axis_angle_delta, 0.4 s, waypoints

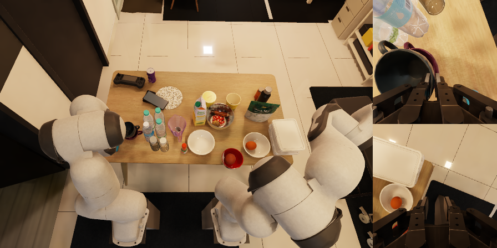R 242 -635 364, 1 -1 -100, -93 -37 0, 26. L 406 335 107, 22 -31 -92, -90 30 -32, 7. Camera -97 -11 1257, 45 -2 -89, 0 -100 2

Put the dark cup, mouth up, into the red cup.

right position: 0.0 0.0 0.0; rotation: 0.70 0.28 -0.66 0.1; gripper: 2.6
left position: 0.1 0.1 -0.9; rotation: 0.86 -0.21 0.46 0.8; gripper: 0.2
